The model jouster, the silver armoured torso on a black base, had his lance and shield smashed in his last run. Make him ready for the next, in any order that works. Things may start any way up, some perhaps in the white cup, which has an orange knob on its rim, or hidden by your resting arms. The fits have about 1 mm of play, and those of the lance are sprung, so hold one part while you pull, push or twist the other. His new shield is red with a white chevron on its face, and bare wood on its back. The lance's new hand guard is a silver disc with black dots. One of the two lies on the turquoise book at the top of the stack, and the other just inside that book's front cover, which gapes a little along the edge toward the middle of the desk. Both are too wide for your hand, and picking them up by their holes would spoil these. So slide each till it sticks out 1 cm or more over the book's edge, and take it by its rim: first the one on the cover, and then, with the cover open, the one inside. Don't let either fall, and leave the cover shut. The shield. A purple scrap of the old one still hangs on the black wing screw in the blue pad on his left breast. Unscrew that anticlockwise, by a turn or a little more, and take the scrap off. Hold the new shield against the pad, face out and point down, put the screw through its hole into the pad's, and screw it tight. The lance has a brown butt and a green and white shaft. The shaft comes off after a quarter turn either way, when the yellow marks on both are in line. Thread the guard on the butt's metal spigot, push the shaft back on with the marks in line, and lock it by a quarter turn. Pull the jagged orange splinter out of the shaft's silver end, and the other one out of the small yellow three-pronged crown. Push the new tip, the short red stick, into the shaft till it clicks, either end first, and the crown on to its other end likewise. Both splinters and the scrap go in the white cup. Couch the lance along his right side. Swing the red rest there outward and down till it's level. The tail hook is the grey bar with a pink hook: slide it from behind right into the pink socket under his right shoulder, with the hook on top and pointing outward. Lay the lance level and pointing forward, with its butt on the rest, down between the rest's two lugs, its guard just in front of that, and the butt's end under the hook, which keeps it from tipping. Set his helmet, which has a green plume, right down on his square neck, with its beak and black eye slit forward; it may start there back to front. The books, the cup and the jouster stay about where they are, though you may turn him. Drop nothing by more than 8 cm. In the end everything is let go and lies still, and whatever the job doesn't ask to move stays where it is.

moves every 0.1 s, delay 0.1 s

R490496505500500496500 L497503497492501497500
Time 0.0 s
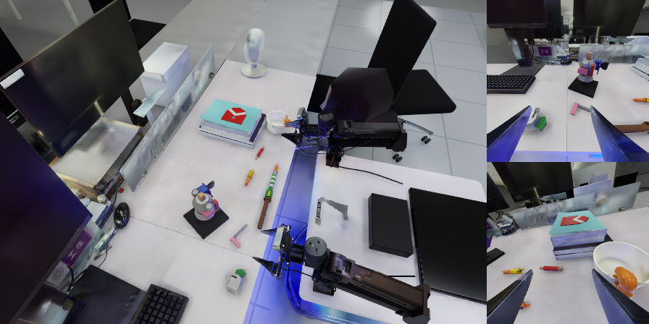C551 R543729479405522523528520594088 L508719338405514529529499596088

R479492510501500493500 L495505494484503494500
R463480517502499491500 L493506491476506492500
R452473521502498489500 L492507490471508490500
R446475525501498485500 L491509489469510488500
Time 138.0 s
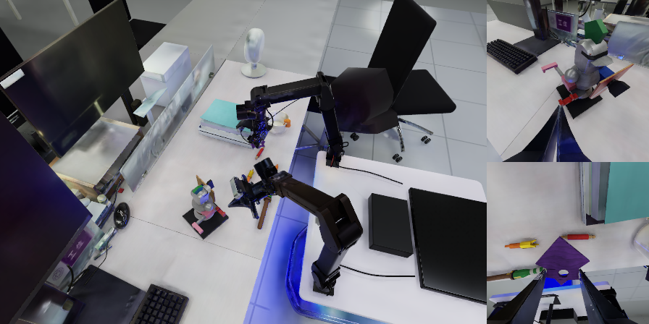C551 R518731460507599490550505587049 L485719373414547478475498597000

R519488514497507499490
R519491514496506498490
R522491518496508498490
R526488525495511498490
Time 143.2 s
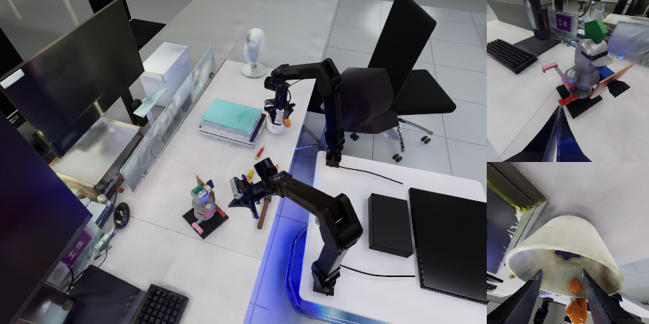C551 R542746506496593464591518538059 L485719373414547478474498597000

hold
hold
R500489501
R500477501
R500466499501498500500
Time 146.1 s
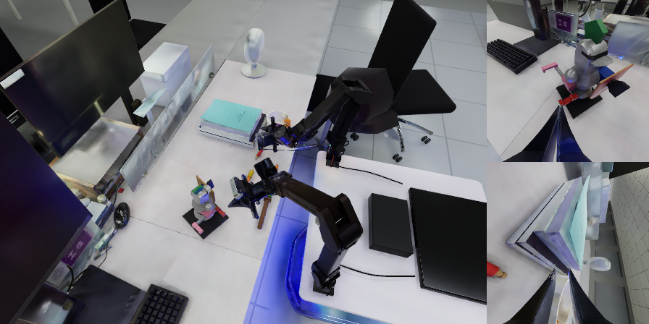C551 R517733482437533570488407533020 L485719373414547478474498597000

R484485486518504512500
R489487491512505509500
R493490494508504507500
R497491498503503505500
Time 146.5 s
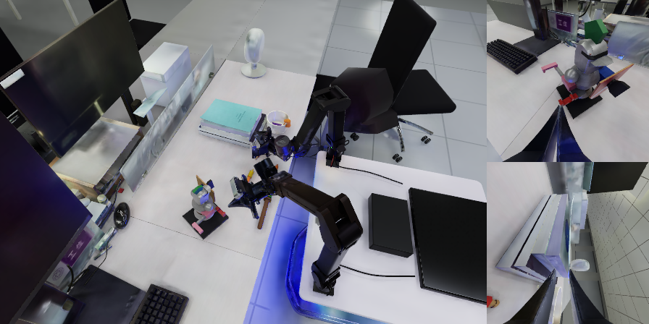C551 R511730476435511575497401511020 L485719373414547478474498597000

R499494500501502504500
R501496501500502503500
R501497501499502502500
R501497501
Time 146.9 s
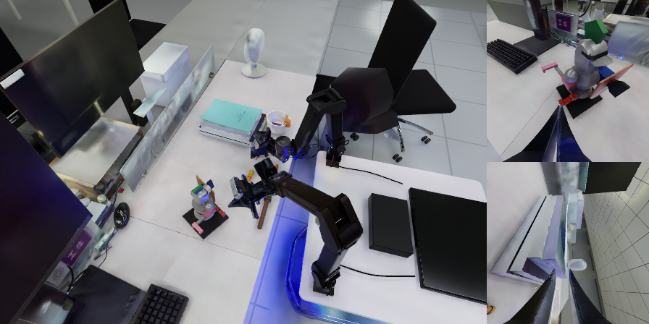C551 R510729476436507576499400509020 L485719373414547478474498597000

R501497501
R501498501499501503500
R501498501500501503500
R501497501
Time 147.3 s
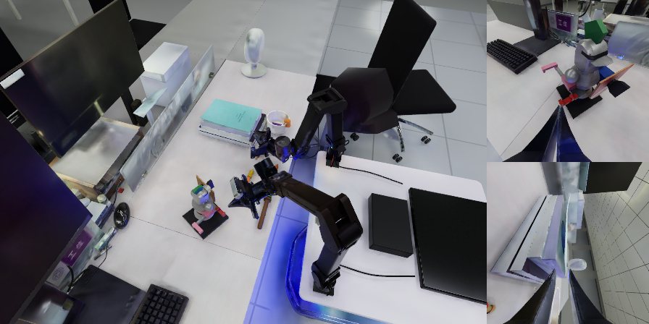C551 R510729476436508576499400509020 L485719373414547478474498597000

R501497501
R501498501
R501498501
R501498501
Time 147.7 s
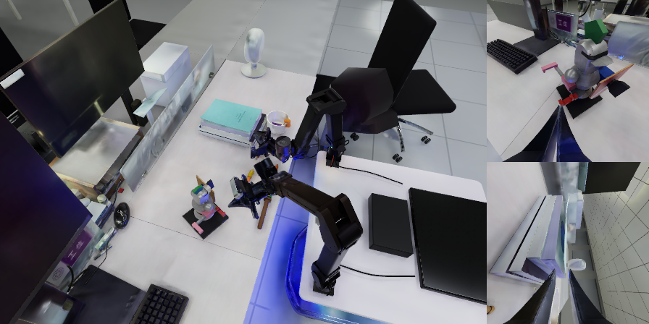C551 R510729476436507576500400509020 L485719373414547478474498597000

R501498501
R501498501
R501498501
hold
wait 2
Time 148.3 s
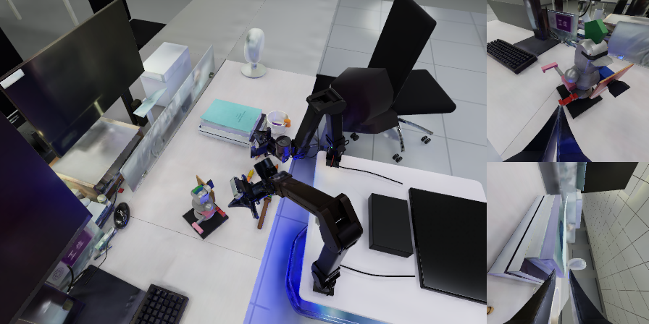C551 R510728476436506577501400509020 L485719373414547478474498597000

hold
R498499502499501500500
R496498504
R495498505
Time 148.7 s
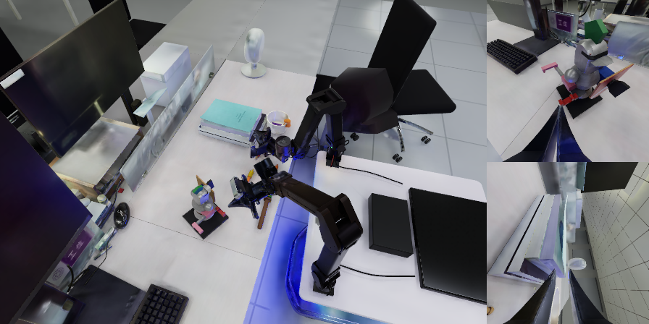C551 R510728476436506577501400509020 L485719373414547478474498597000

R495498504499501501500
R495498503
R497499502
R498501501
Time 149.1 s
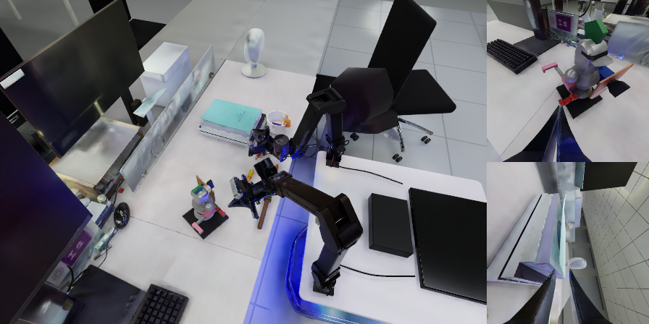C551 R509728477437506578502401510020 L485719373414547478474498597000

R496501502
R495501504
R495501505
R494500505
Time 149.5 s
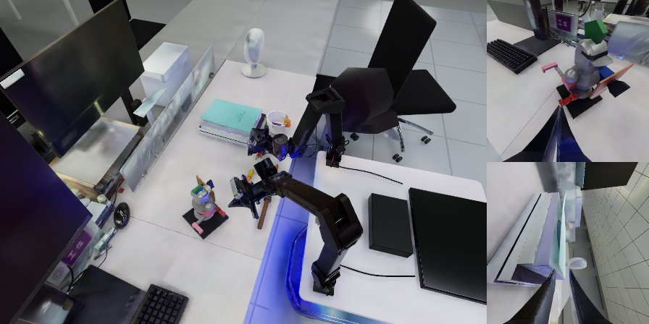C551 R508728478438507578502401510020 L485719373414547478474498597000

R493500505
R494501504
R494501504
R494500505
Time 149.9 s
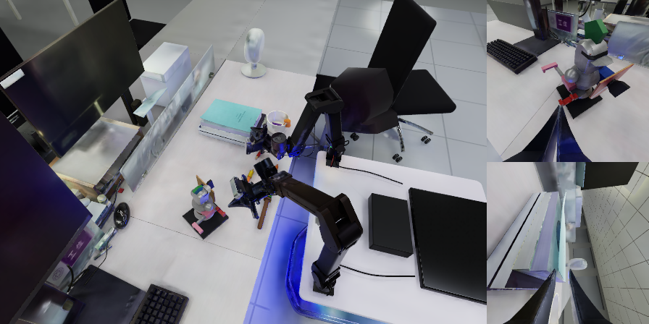C551 R506728480438507578503401510020 L485719373414547478474498597000

R494500505
R494501505
R494501504
R496501503
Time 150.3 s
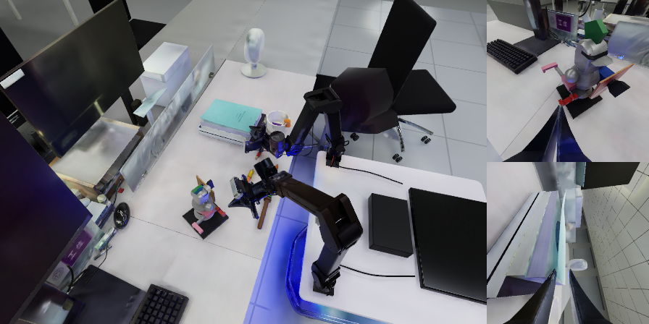C551 R505728482438507578503401511020 L485719373414547478474498597000

R497500501
R498500500
hold
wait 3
R499493502496498502500
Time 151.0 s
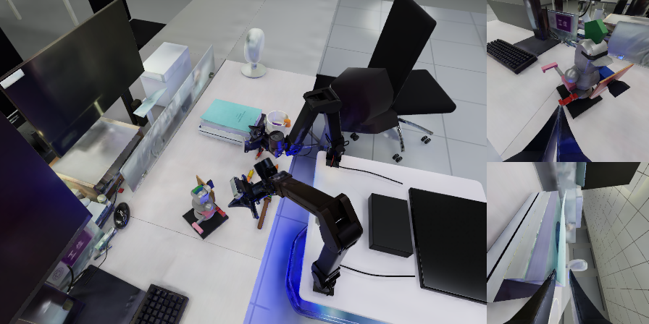C551 R504728483437507578502401511020 L485719373414547478474498597000

R500486503491498504500
R501481504487497506500
R501482505485497506500
R501481506484497507500
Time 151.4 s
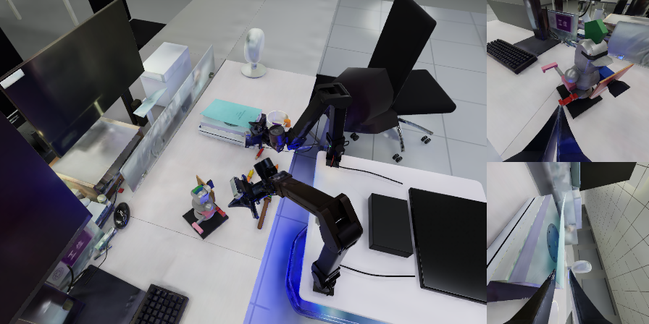C551 R504723484435511575506402519020 L485719373414547478474498597000

R502480507483497507500
R504476511479496509500
R505472515476495511500
R507471519474495513500
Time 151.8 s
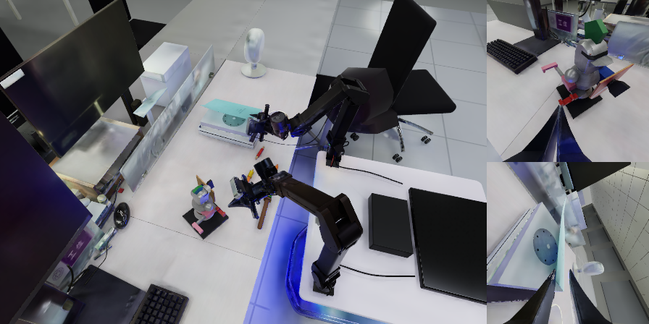C551 R505713488429522567514411543020 L485719373414547478474498597000

R508473521473495513500
R509475523473495513500
R509477525473495513500
R509480527473496514500
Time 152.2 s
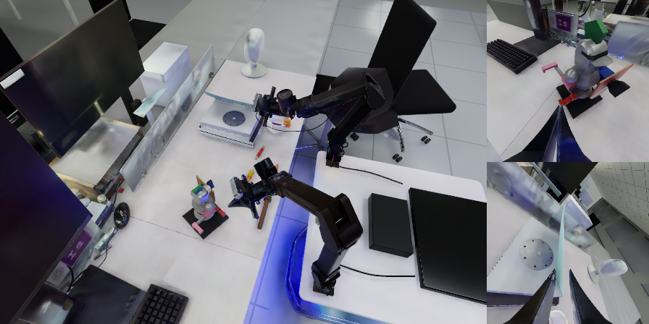C551 R509703497422529555524433571020 L485719373414547478474498597000

R510481528472496514500
R510484529473496515500
R510486530473496515500
R511489531473496516500
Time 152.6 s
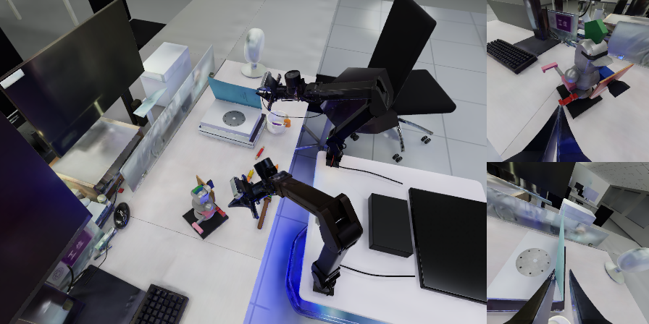C551 R513697510415531542531466589020 L485719373414547478474498597000

R511491532473497517500
R510494532474498518500
R510495533475498519500
R510499533476499521500
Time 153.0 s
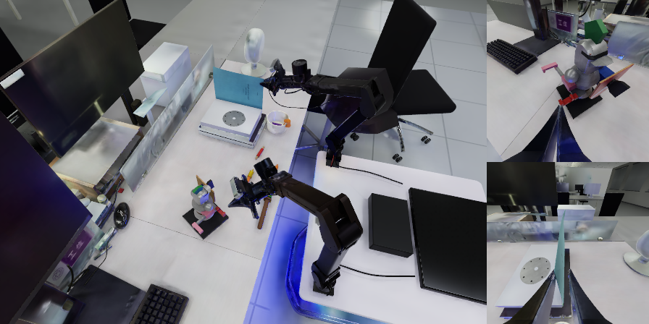C551 R518696524408526531533504594020 L485719373414547478474498597000

R510502532477501521500
R508503527480501519500
R507502523483501516500
R505499515489501512500
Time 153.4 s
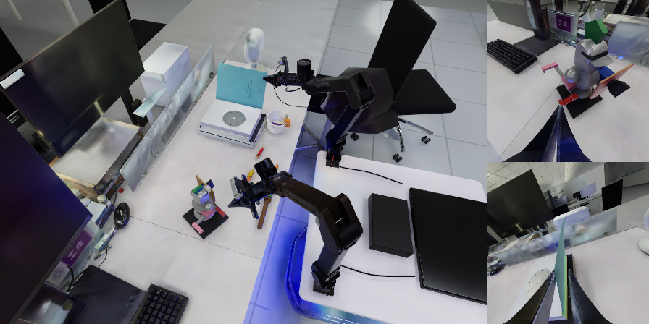C551 R522699536405513527530538588020 L485719373414547478474498597000

R503498509493501508500
R501496504497500505500
R500497502
R500498500
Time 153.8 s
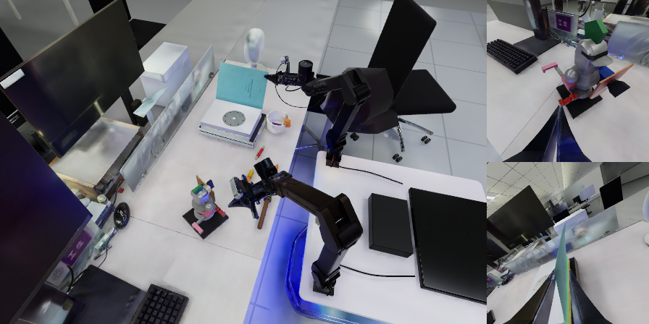C551 R523700539404507527527548583020 L485719373414547478474498597000

hold
hold
R510498497 L504504509505499498500
R520498494 L507507518510498496500
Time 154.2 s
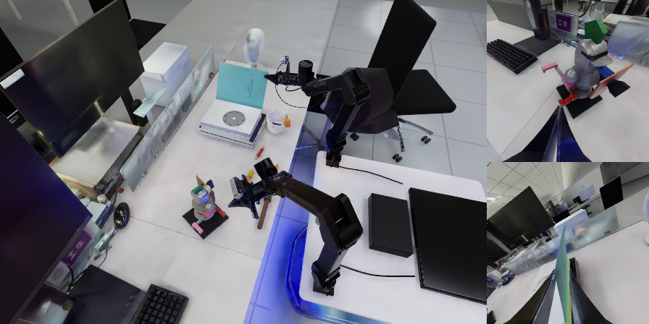C551 R523700539404507527527549583020 L485719373415547478474498597000

R517494486496501496500 L513514532518496493500
R507493479491502492500 L517518540523494490500
R487497473484504484500 L521522547526492487500
R471502470479505478500 L522523548526489485500
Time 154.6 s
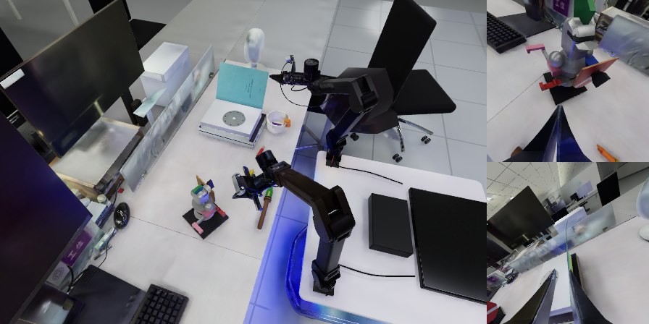C551 R527696534405514529531552579020 L489724386420558485468479593000

R462513470480506473508 L523523548525487483514
R461522473482507469508 L523523547524485482507
R460530478487506467529 L523523547521483481522
R460531481491504467525 L524523547519481480517
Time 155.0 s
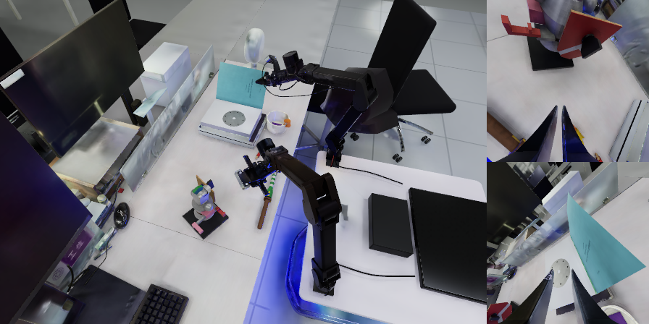C551 R513698523414544526549555567026 L495731403432573494451462579008

R461533484496502469514 L524522544516480480521
R461533485499501470500 L524520541514479481511
R463532488502499472500 L521517535510481483506
R465531491504498474500 L520515530507483484500
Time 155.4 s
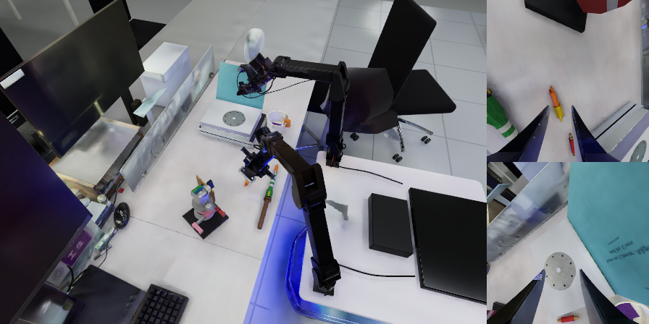C551 R493710516441577523569534564051 L503739423453588498424461552033

R472529493505498478500 L517512521505486487500
R477526494505498481500 L514510515503489489500
R484519497504498485500 L511506510502492492500
R488515498504498488500 L509505507501494493500
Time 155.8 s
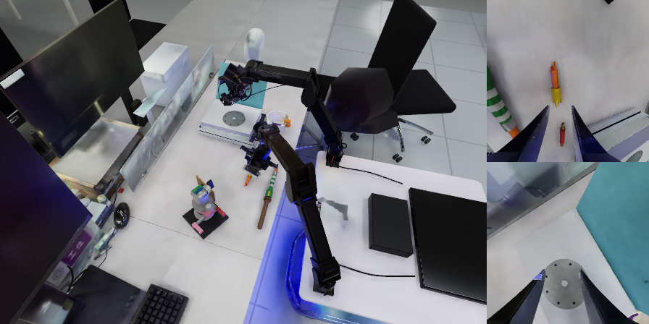C551 R479720512460588525572513568051 L507743433466594498412469536033

R494510499503499491500 L508503502500497495500
R497507499502499492500 L506502499499499497500
R501503499501500495500 L505501498
R505502499501500496500 L504501499
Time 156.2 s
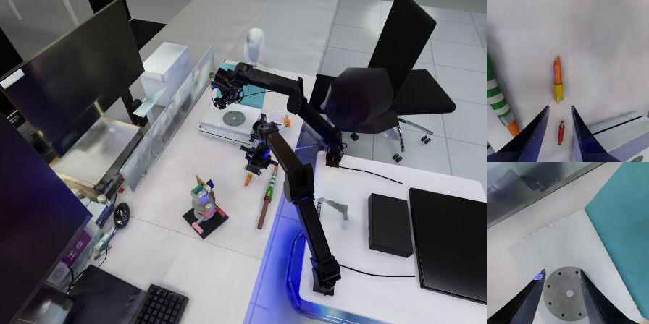C551 R475724512468591527572505569051 L508744434469595497410471532033

R505499500 L504501499
R504499500 L504501499
R503499500 L504501499
R502497500 L503501499
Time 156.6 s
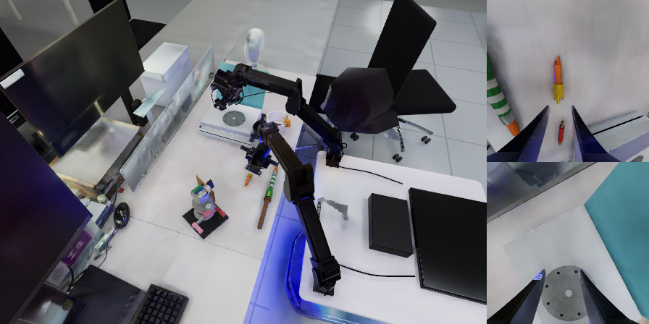C551 R475725512470592527572504569051 L508744434469595497410471532033

R502497500 L503501499
R503499500 L503501499
R503499500 L503501498
R503498500 L504501498
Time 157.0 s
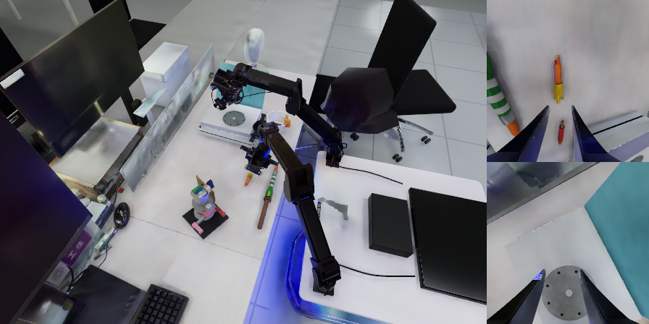C551 R475725512469591527572504569051 L508744434469595497410471532033

R503498500 L504501498
R503498500 L503500499
R503498500 L503500499
R503498500 L503499499
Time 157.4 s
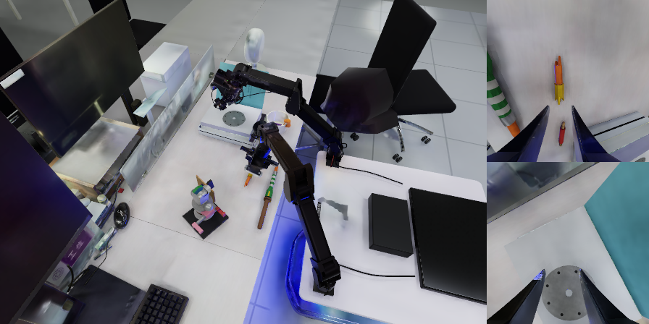C551 R475725512469591527572504569051 L508744434469595497409472532033

R503498500 L503499499
R503498500 L503499499
R503498500 L503500500
R502499500 L503499500
R502498500 L503499499
R502498500 L503501499
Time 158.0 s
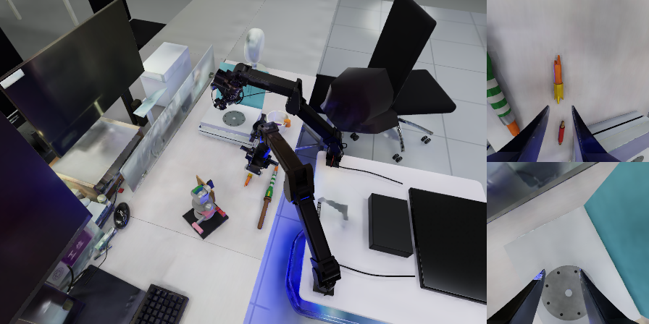C551 R476724512470591527572503569051 L508744434469595497410472532033

R502499500 L503501499
R502501500 L503500499
R502501500 L503501498
L503501498
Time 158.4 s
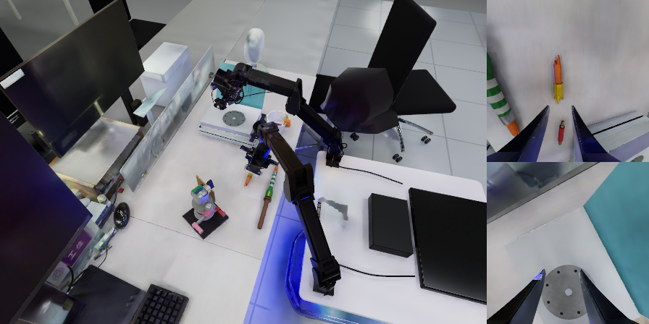C551 R476724512470591527572503569051 L508744434469595497410471532033

L503501499
L503500499
L503500499
L503500499
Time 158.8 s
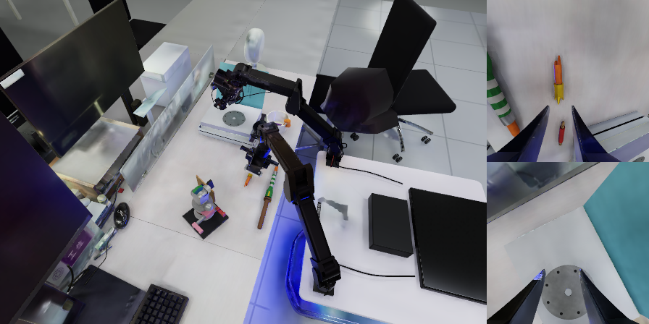C551 R476724512470591527572503569051 L508744434469595497410472532033

L503500499
L503500499
L503500499
L503500499
R500507507 L502509498
R500514513 L500518498499501498500
R499514516 L498520499
R497508515 L496517500
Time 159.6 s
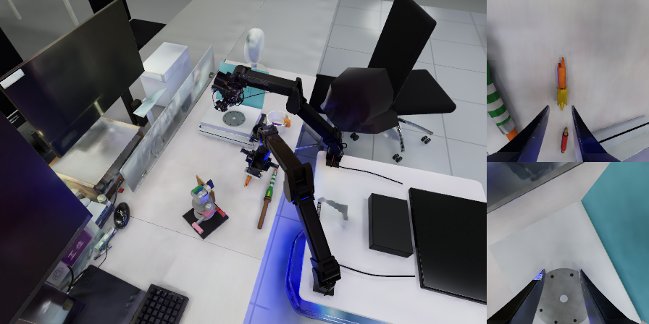C551 R477728513473592527572501570051 L509748433470595495409473532033

R495505508 L497517500
R496506503500500502500 L497515501
R496506501 L497510501
R496506500 L498508500
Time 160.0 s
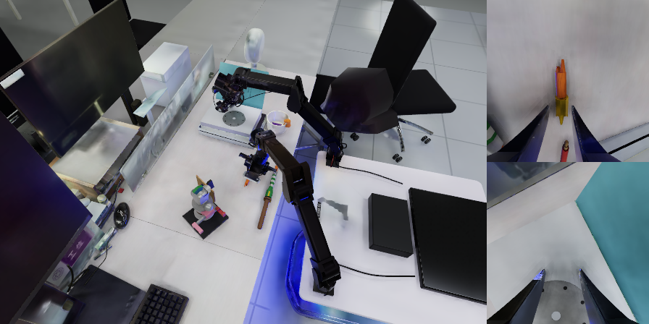C551 R477733517473592528572500569051 L507755433470595496409473532033

R498504497 L500506499
R500504494499500501500 L501504499
R503504490 L501502499499501498466
R506504487497500499500 L501502499499501498466
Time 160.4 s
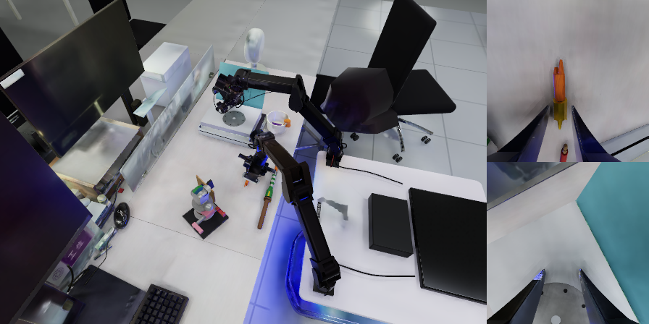C551 R477734517471591529572501569051 L506756433470595497409472532033

R508504483497500498500 L502502498499501498479
R508504482496500497500 L502502498500501499481
R508505481496500497500 L502502498500501499481
R509505481496500497500 L502502498499501499481
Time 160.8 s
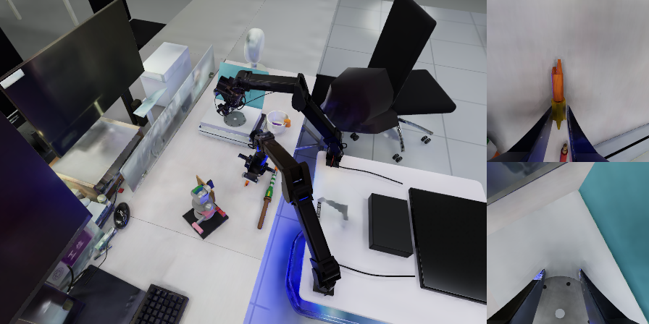C551 R479734514472592528573501569051 L506756434470595497409473532020

R509504481496499497500 L502502498
R509504481495499497500 L502502498
R509505480495500497500 L502500498
R509505479495500497500 L502499498
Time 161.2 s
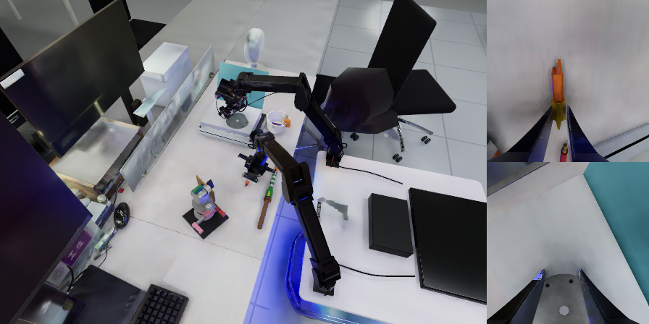C551 R481734508474593527573501569051 L506756434470595497410472533020

R509505479495500497500 L502499499
R509505479495500497500
R510505480495500497500
R510505479495499497500 L502501499
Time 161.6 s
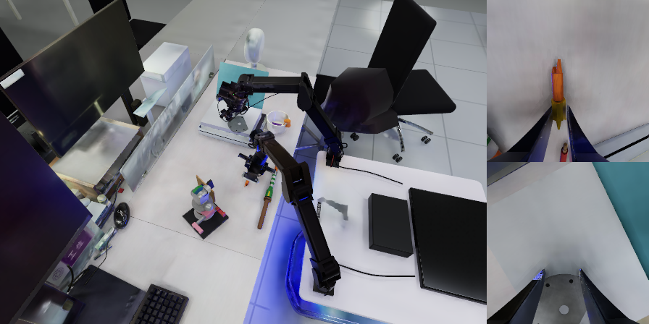C551 R484734503475594525573501568051 L506756433470595497409473533020

R508504482495499497500 L501500499
R507505484495499498500
R504500491496500498500
R501496496496500498500
